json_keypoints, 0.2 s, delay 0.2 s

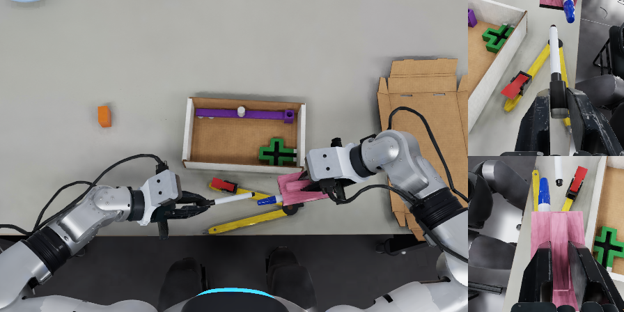R 252 -110 137, -14 65 -74, 98 21 0, 14. L 217 69 103, 13 -87 -49, -96 -23 17, 13. Camera 60 6 938, 28 1 -96, 3 -100 0
{"right": {"points": [269.0, -188.6, 225.8, 235.0, -113.7, 136.8, 268.1, -106.6, 136.6]}, "left": {"points": [201.5, 172.5, 160.8, 200.6, 64.8, 105.4, 232.6, 72.6, 99.8]}}

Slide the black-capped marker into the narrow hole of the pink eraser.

{"right": {"points": [266.2, -181.5, 226.0, 239.2, -105.1, 136.9, 258.8, -100.9, 136.8]}, "left": {"points": [211.2, 159.0, 168.7, 218.8, 52.9, 112.4, 238.1, 57.6, 109.7]}}
